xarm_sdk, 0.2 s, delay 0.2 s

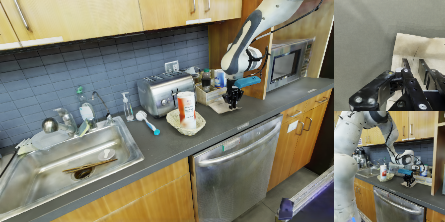R 567 -64 14, 1 2 -100, 7 100 2, 20. Camera -36 613 435, 83 -37 -42, -46 -88 -14
arm.set_servo_cartesian([567.4, -64.5, 14.1, 178.8, 0.5, 175.8])
arm.set_gripper_position(199)

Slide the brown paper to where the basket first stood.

arm.set_servo_cartesian([552.3, -104.2, 1.9, 180.1, -0.3, 175.6])
arm.set_gripper_position(195)
